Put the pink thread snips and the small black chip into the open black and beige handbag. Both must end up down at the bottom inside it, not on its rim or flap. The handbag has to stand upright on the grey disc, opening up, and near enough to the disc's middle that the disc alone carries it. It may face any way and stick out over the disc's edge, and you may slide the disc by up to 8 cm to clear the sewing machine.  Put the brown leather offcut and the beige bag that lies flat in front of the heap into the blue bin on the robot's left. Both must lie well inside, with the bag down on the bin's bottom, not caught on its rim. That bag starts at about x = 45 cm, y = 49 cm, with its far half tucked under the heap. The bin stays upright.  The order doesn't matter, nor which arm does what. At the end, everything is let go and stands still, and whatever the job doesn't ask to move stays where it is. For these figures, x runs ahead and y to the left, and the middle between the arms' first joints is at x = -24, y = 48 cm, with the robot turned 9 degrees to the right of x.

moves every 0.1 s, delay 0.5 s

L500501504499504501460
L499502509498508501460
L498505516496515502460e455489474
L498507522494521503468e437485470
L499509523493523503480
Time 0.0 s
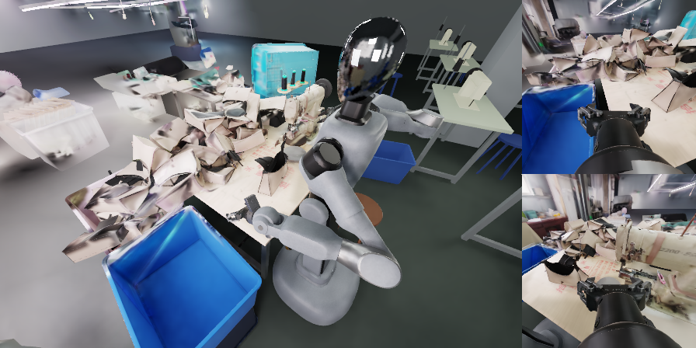C542 R591656561421558519526503597103e701618472 L469693404451559565579499561102e585642313

L498508524493523503490
L498508524492522503500
L499508524491522503500e422478494
L501507524490522503500e420471499
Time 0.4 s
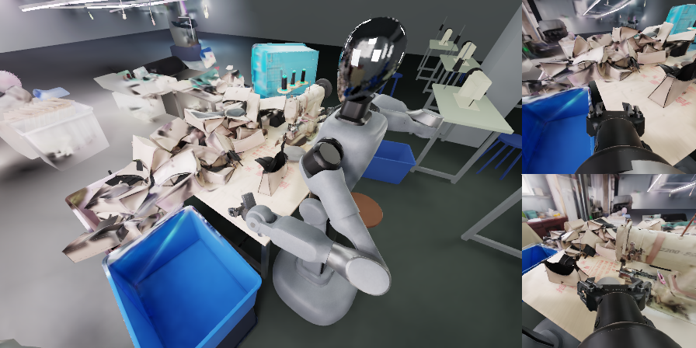C542 R591656561421558519526503597103e701618472 L468693409460560569588504547055e573640307

L502507522489522503500
L504506520488521504500
L505506517488521504500
L508505514487520504500
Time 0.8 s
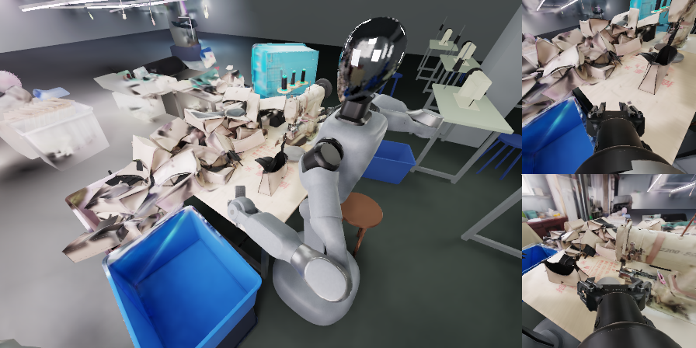C542 R591656561421558519526503597103e701618472 L468696420482567572598511514040e544635301

L508506511487519505500
L510507510486520506500
L511508508485519507500
L511510507485519507500e456447559
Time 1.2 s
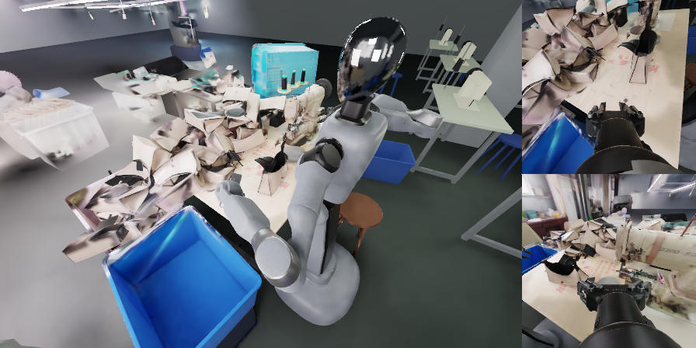C542 R591656561421558519526503597103e701618472 L470699429500578563597516480040e512621305

L514513506485519507500
L512515508486518507500
L513517508486518507500
L511521507485518508500e479475582
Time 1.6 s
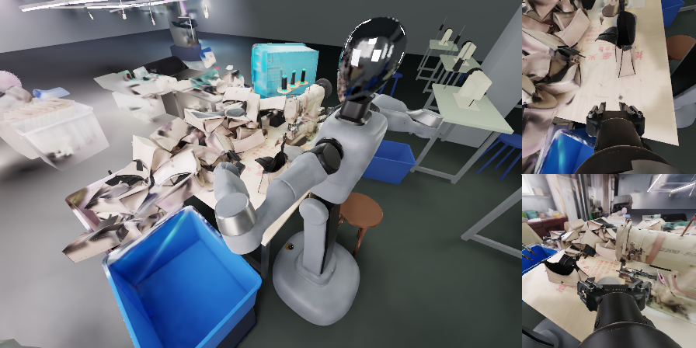C542 R591656561421558519526503597103e701618472 L474701435510589545585516450040e486598321

L511524507485518509500e486481588
L509530504488514509500
L509534503491511507500
L505529501495506504500e499508546
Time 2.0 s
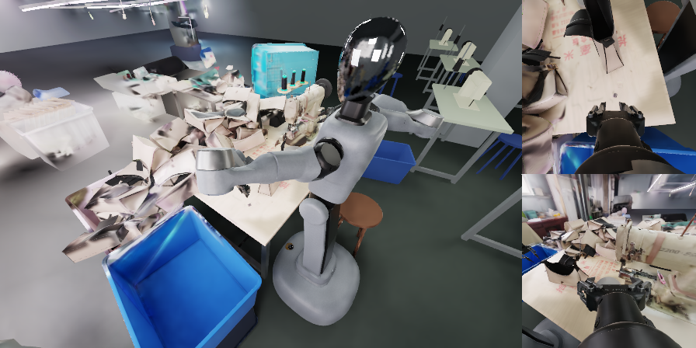C542 R591656561421558519526503597103e701618472 L479707438509597522566510426040e470581348

L500522502e501504529
L497512498
L499504498
hold
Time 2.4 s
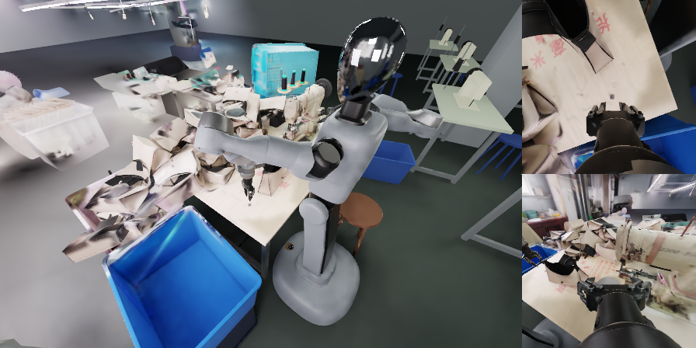C542 R591656561421558519526503597103e701618472 L484718440500600501547501412040e464576379

hold
R502504509501503501460 L500502501
R504508517501506501460 L500504501
R509516533501512502460e501496503 L501508501
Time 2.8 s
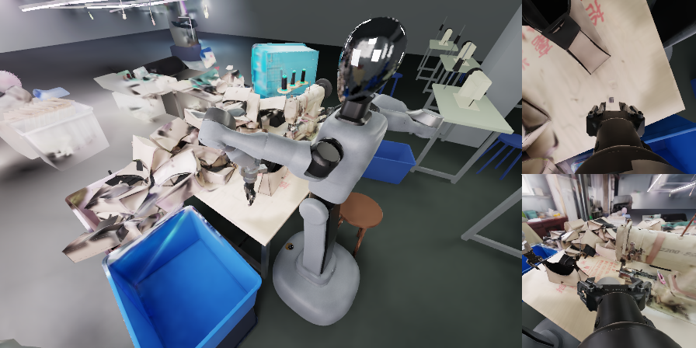C542 R591656561421558519526503597103e701618472 L484725440497600499544500410040e464578390

R513522546502517503468e500497506 L501511502500501500500e504498521
R516529550502518502480 L501510502e505495523
R514528550502518503490 L497507500
R511526551502518503500 L498506500
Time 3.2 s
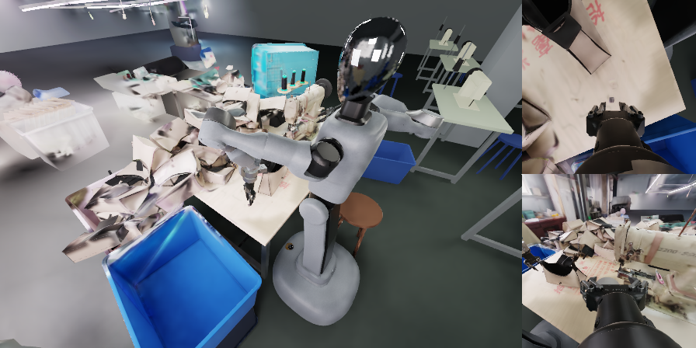C542 R591657564421557522528502596084e701619473 L484725440497600499544500410040e464578391

R511527552501518503500e495510523 L500506500
R507527552501517502500e494507531 L500504499e505494515
R506530552500517500500 Le507490517
R495527545500512501500 L499501500499501500460
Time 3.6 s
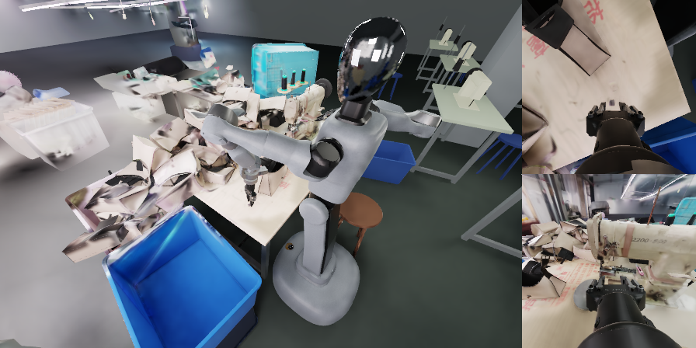C542 R597666583427553543550500586044e700620475 L485729441497600499543500410040e465578397

R488525539500507501500 L499501500500500500460
R488519527 L499501500500500500472
R489513518 L500501498500500500485e505494510
R494506509 L501501499500500500485e505494511
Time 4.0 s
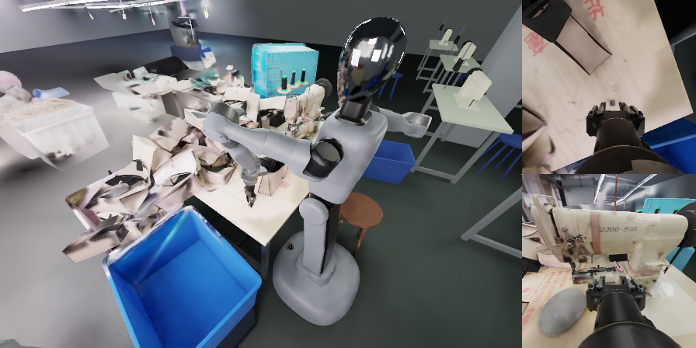C542 R601677605440550562572500570042e697625485 L485730441497600499544500410040e466577400

R499502503 L500501499499500500485
hold
hold
hold
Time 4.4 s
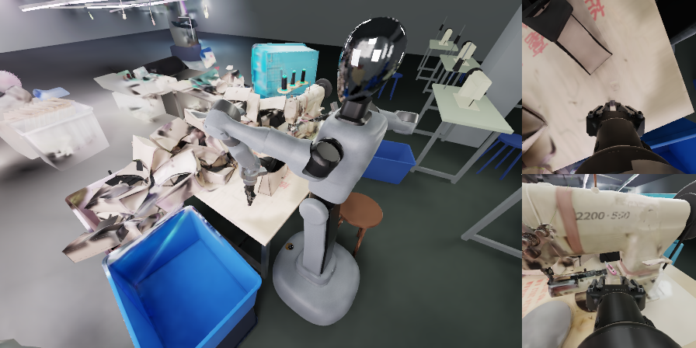C542 R597685619445549568578501563042e693629498 L484731441497600499543500410016e467576402

hold
hold
hold
R497503504500499500500 L501490499
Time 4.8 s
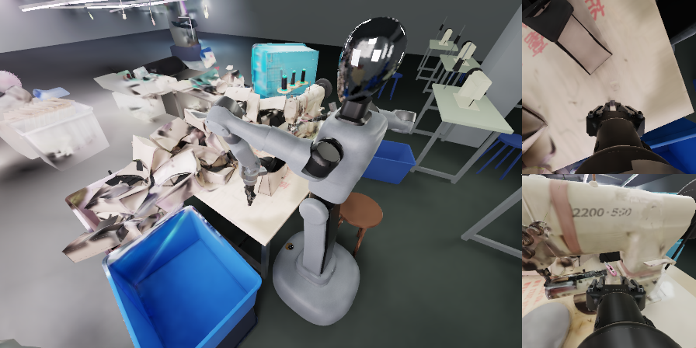C542 R596686620445550568578501563042e692629501 L484731441497600498543500410016e468574404

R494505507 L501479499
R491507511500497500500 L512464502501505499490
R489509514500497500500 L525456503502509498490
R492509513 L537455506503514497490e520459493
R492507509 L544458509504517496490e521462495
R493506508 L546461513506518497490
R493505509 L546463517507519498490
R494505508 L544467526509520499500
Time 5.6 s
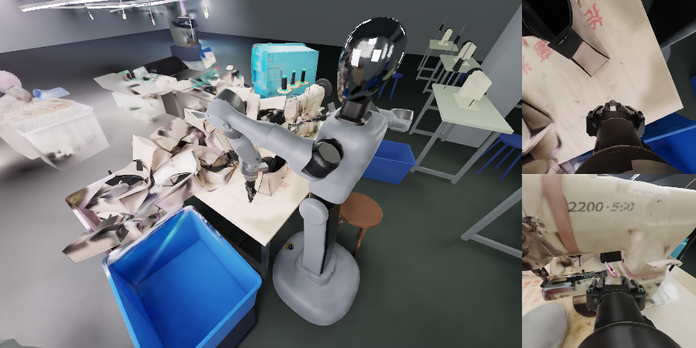C542 R594689624444549566576501564042e690628504 L487720441498600499540500408016e471566401

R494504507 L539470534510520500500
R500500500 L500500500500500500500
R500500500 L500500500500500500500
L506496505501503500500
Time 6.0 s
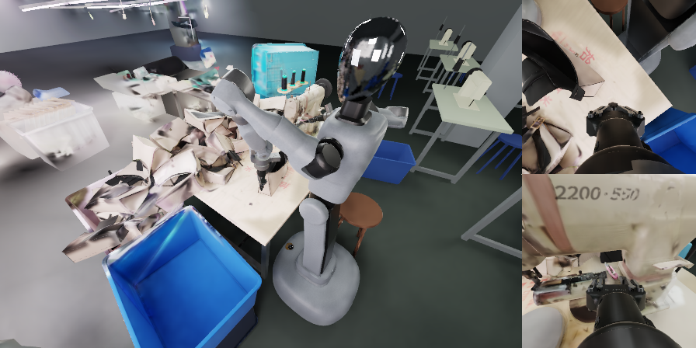C542 R591692627443550566576501565042e687627510 L504704446502600506517506402000e478552398

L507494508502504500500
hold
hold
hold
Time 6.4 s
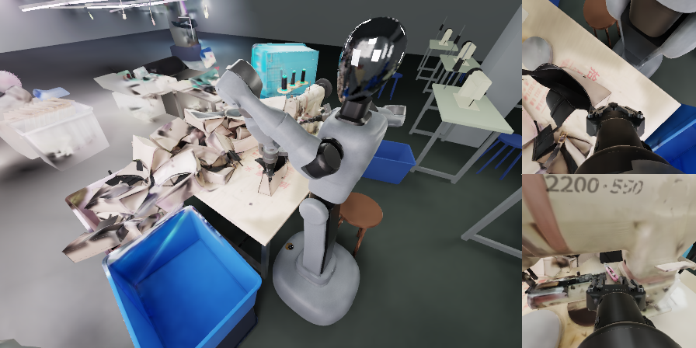C542 R590693629443549566576501565042e686627513 L513697453504599513502513401000e482547398

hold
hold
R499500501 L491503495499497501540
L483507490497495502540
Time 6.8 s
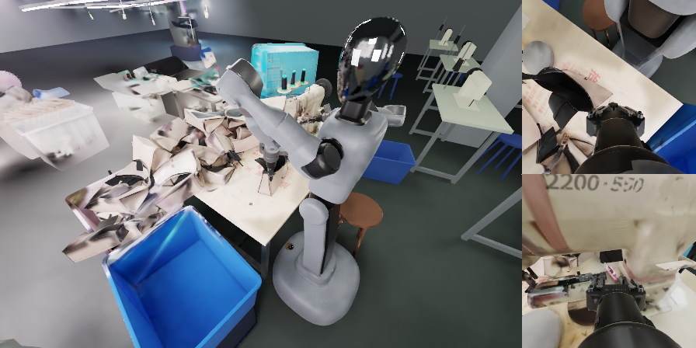C542 R589693629443550566576501565042e686627513 L514696455505599514499514401000e482547399

R499499502 L467516483495490503531
R499500502 L455523478493487503512e487515496
R499500502500500500460 L452532480492486503500e484523504
R500500501500500500460 L453538487493486504500
R500500500500500500471 L463543493495489504500
R500500500500500500482 L472546499496492503500
R499500500500500500482 L486536500498496501500
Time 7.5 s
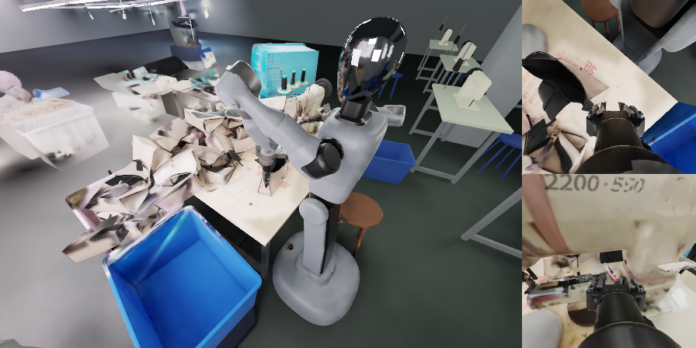C542 R589693630443550566576501565042e686627513 L505700449501600509508509401038e480550399

R499500500500500500482 L493524501
L498511501
L499504500
hold
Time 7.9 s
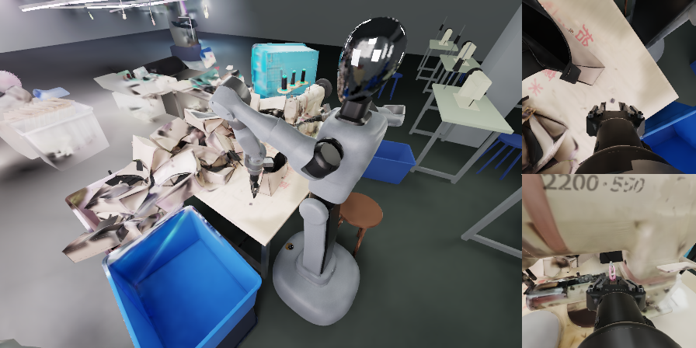C542 R589693630443550566576501565019e686627514 L489716444496600500525501403039e474560403

hold
hold
hold
hold
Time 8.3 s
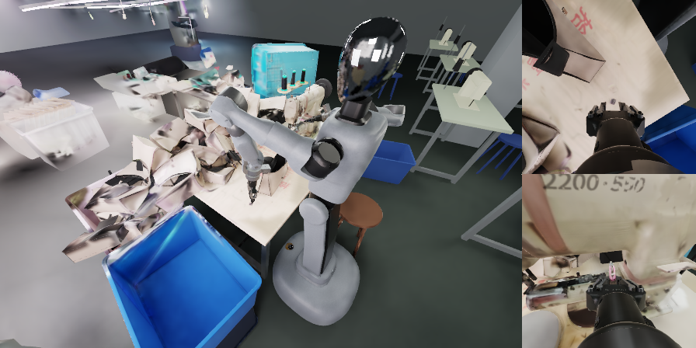C542 R589693630443550566576501565019e686627514 L487725443495600498527500404039e472568408

hold
L500501500500503500500
L500502500500506501500
L500503498499511501500
L501504497499515501500
L500505495499516502500
L500505495500516502500e499503501
L501505496500515501500e496506497
L503506495499513500500
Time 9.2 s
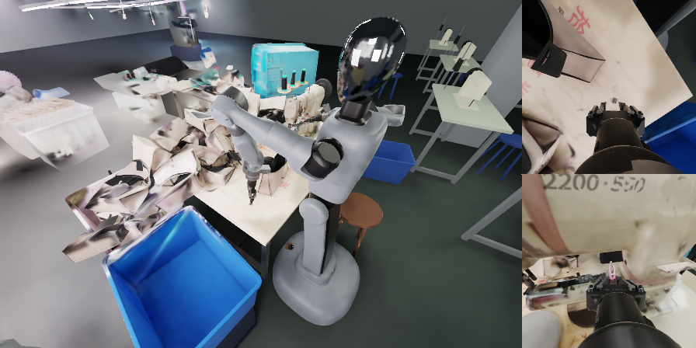C542 R589693630443550566576501565019e685627514 L486725444494600499520501402039e472568410

L502505497499509500500
L501506497499505500500
L501506498e492511492
L500505498e490512489
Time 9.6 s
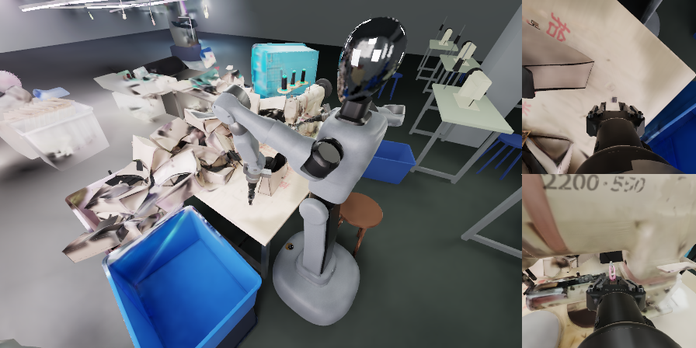C542 R589693630443550566576501565019e685627514 L485727444490600501496501400039e473568413

L501503500
hold
L501501500500500500460
L501501500500500500460
